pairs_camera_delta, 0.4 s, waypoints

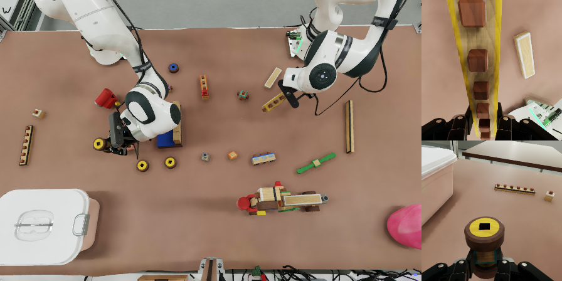R -412 16 878, -84 29 45, -21 -95 22, 31. L 386 -244 942, 21 -19 96, -55 -83 -4, 32. Camera 933, -2 -35 -94

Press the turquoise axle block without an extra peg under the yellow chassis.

R: position x=+139 y=-98 z=-32 rotation rx=+6.2 ry=-11.7 rz=-29.7 grip=-31 | L: position x=-89 y=+23 z=-64 rotation rx=+12.8 ry=-12.6 rz=+24.8 grip=-32
